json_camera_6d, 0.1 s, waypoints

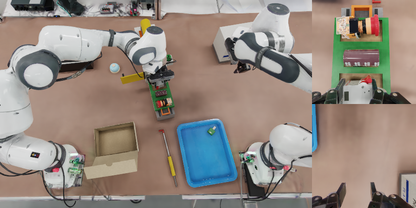R 393 -184 920, 1 35 94, -19 -92 35, 44. L 21 -107 1049, 7 58 81, -97 22 -7, 45. Camera 1053, -1 -35 -94
{"right": {"position": [0.393, -0.184, 0.920], "rotation": [-0.982, 0.182, -0.055, -0.190, -0.919, 0.347], "gripper": 0.044}, "left": {"position": [0.021, -0.107, 1.049], "rotation": [0.221, 0.786, -0.578, -0.973, 0.222, -0.071], "gripper": 0.045}}

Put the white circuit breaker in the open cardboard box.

{"right": {"position": [0.394, -0.184, 0.920], "rotation": [-0.982, 0.183, -0.051, -0.189, -0.918, 0.349], "gripper": 0.044}, "left": {"position": [0.018, -0.106, 1.048], "rotation": [0.214, 0.789, -0.577, -0.974, 0.213, -0.070], "gripper": 0.005}}
